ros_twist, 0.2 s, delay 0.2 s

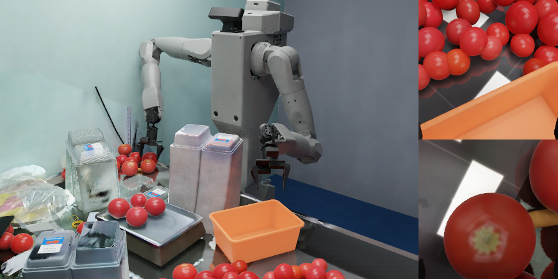R 291 -385 79, 32 11 -94, 42 -91 4, 89. L 501 478 262, 62 46 -64, 60 -80 0, 89. Base. Head 0 54. Camera 1647 1144 913, -72 -60 -34, -64 77 0

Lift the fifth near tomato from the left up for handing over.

right_twist: {linear: {x: 0.016, y: 0.019, z: -0.047}, angular: {x: 0.01, y: 0.01, z: 0.01}}
right_gripper: {position: 0.090}
left_twist: {linear: {x: 0.000, y: 0.000, z: 0.000}, angular: {x: 0.00, y: 0.00, z: 0.00}}
left_gripper: {position: 0.089}
cmd_vel: {linear: {x: 0.000, y: 0.000}, angular: {z: 0.00}}
head: {pan: 0.00, tilt: 0.00}
